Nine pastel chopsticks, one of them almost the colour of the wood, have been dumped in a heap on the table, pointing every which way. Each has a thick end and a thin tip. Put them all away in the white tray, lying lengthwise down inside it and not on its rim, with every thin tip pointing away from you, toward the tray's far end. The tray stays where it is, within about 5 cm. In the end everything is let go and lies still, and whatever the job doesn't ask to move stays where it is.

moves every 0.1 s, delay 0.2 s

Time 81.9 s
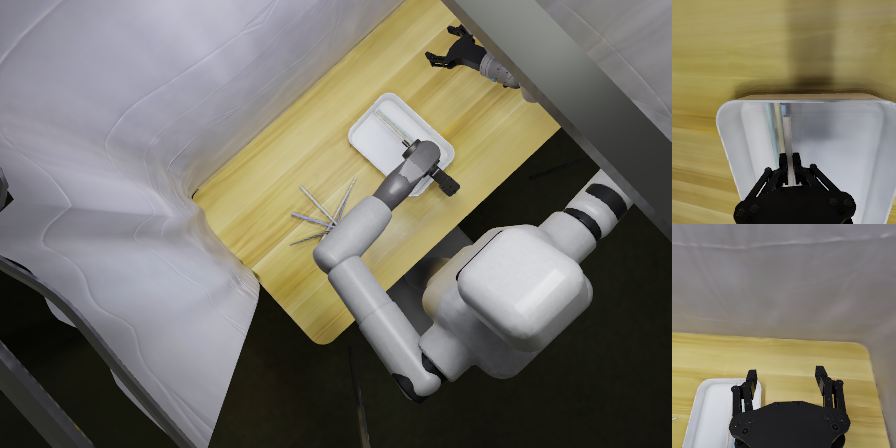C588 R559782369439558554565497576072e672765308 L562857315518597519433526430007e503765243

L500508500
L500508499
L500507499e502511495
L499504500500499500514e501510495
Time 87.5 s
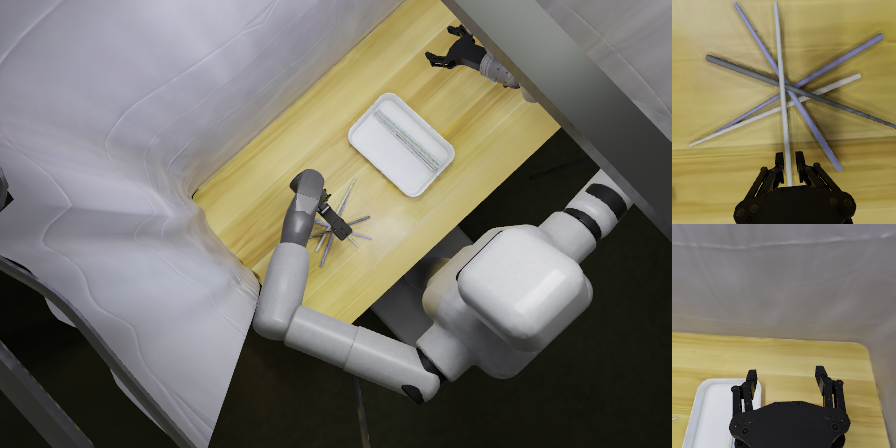C588 R559782369439558554565497576072e672765308 L488854277508599492428500431016e474746215

L501510500
L503520500
L503521499
L501516499
L500510500
L501507500
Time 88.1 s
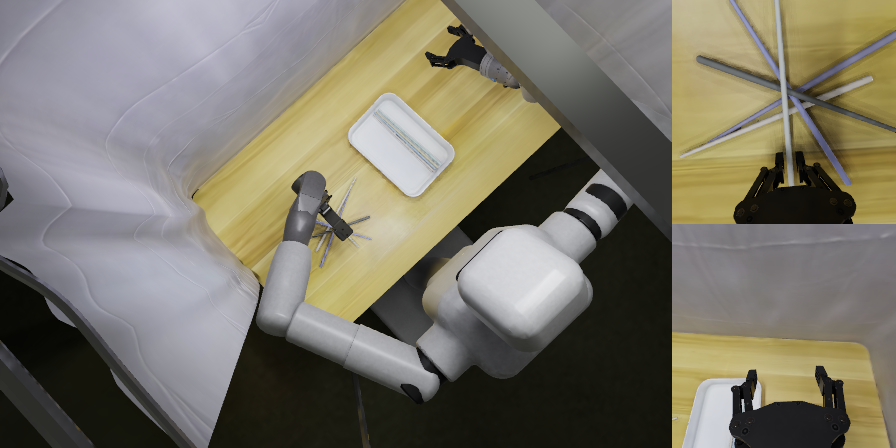C588 R559782369439558554565497576072e672765308 L489861277508599492428500431016e475749216

L500504500500500500494
L500503500500500501494
L500502500500500501486
L501501500500500500489
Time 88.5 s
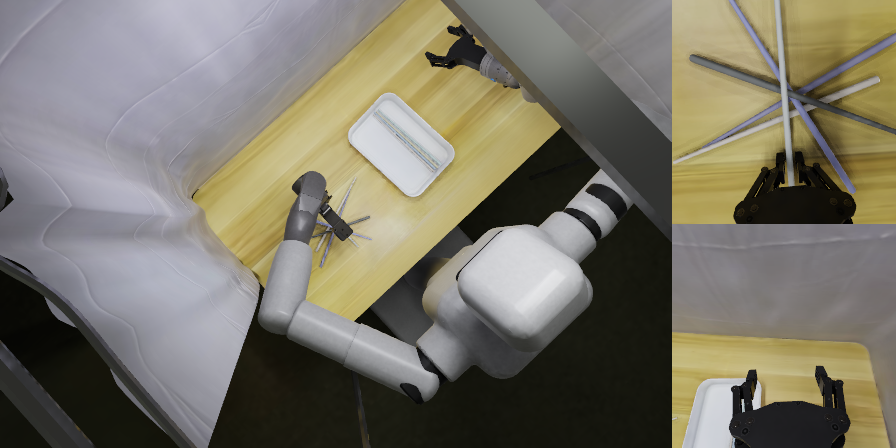C588 R559782369439558554565497576072e672765308 L489863277507599492428500431009e476750217

L501494500500500500493
L500487500500500500493
L499474501502500502493
L499466502504500503493
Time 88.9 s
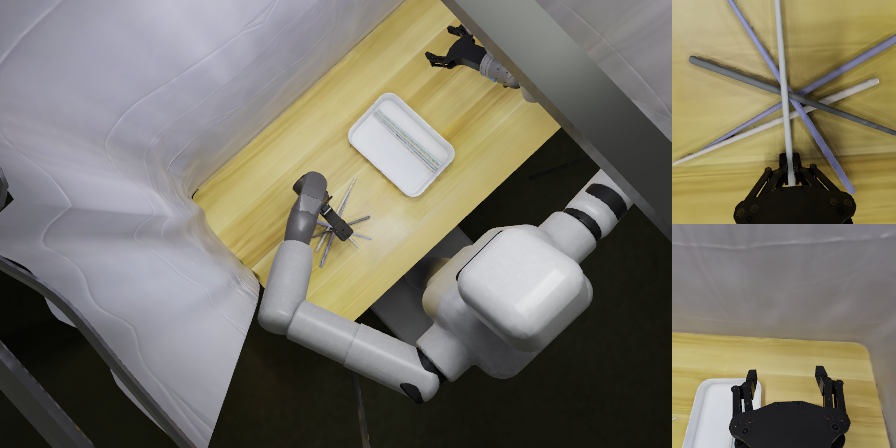C588 R559782369439558554565497576072e672765308 L489860276507599492428500431007e475747215

L500461503506500504494
L500459502506500506494
L501474502504500504494
L501490502
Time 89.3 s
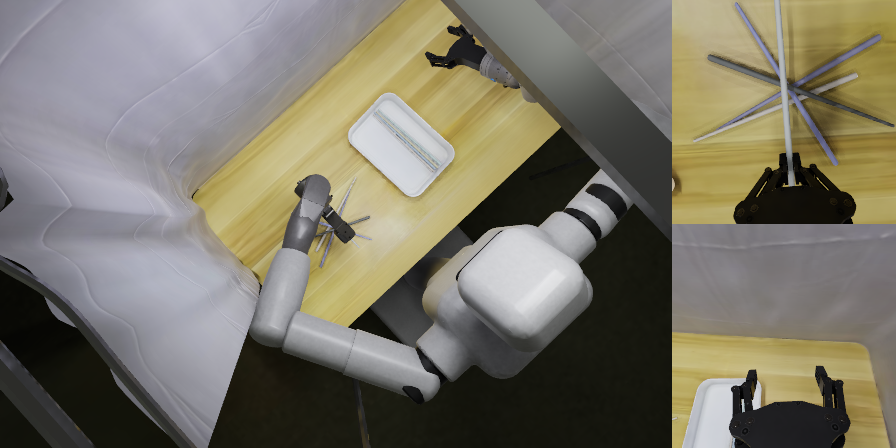C588 R559782369439558554565497576072e672765308 L488847277501600498428500431007e472742211

hold
hold
hold
hold
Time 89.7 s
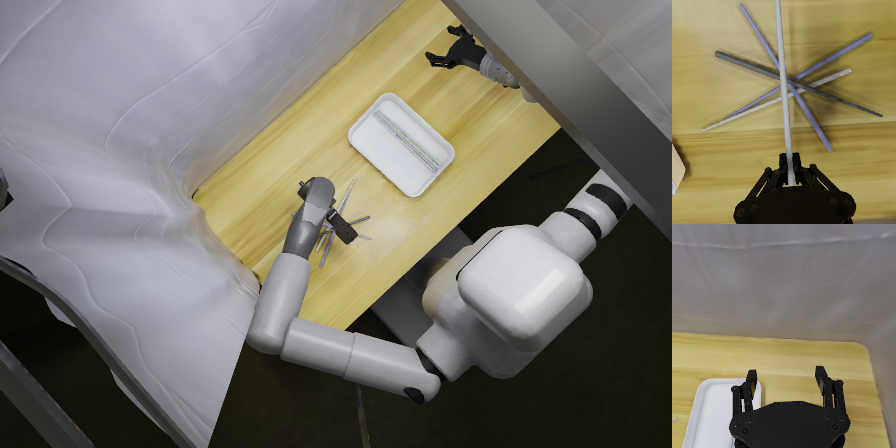C588 R559782369439558554565497576072e672765308 L489844277500600500428500431007e472740208

L500500500500481500494
L500500500500462500494
L501500499500456500494
L502500499500455500494
L502500500500455499494
L502501500500456499494
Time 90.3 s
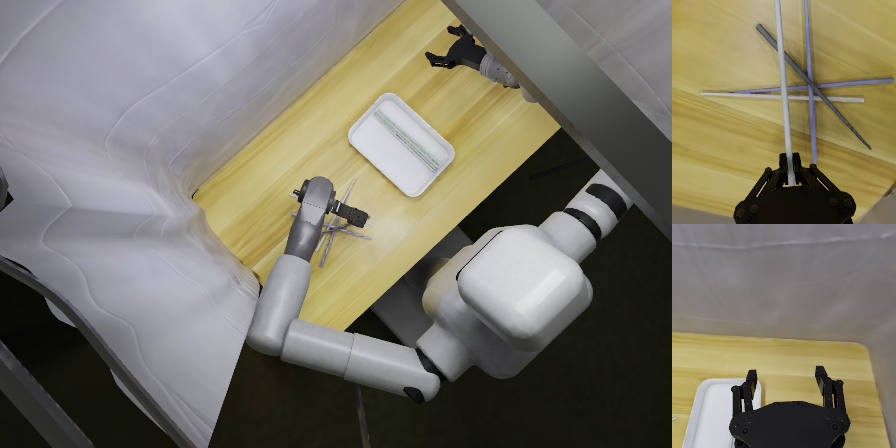C588 R559782369439558554565497576072e672765308 L488844277499600500482500402007e471742207

L501501500500455500494e501508501
L501501501500455500494e501511500
L500500501500456500494
L501501501501455500494
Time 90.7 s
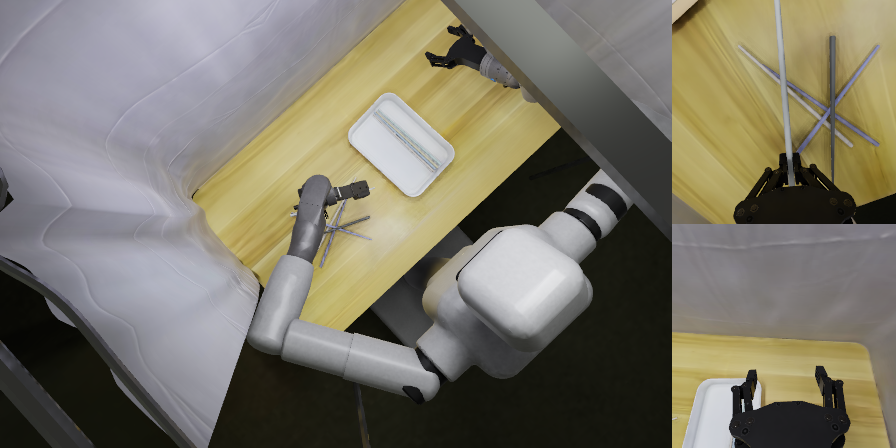C588 R559782369439558554565497576072e672765308 L489844277499600500547500412007e472747206

L510501506502468497494
L521501511503481495494
L527500516505484494494
L527500518506484495494
